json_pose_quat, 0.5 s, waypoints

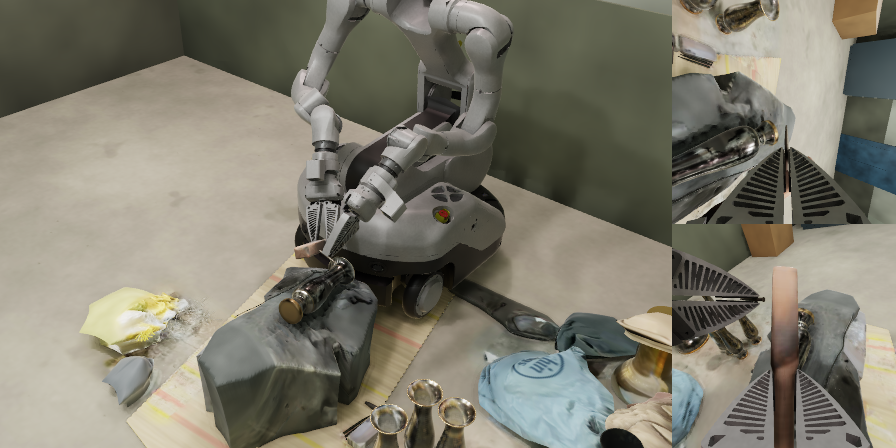R 500 98 398, 56 46 -68, 46 -86 -20, 27. L 574 189 454, 81 -7 -58, 58 10 81, 5. Camera 1588 1107 1470, -62 -55 -56, -66 75 0
{"right": {"position": [0.500, 0.098, 0.398], "rotation": [0.185, -0.899, -0.186, -0.352], "gripper": 0.027}, "left": {"position": [0.574, 0.189, 0.454], "rotation": [0.361, 0.607, 0.649, 0.284], "gripper": 0.005}}

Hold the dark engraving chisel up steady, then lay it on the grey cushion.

{"right": {"rotation": [0.184, -0.899, -0.185, -0.352], "gripper": 0.000}, "left": {"position": [0.579, 0.187, 0.461], "rotation": [0.362, 0.603, 0.650, 0.288], "gripper": 0.002}}
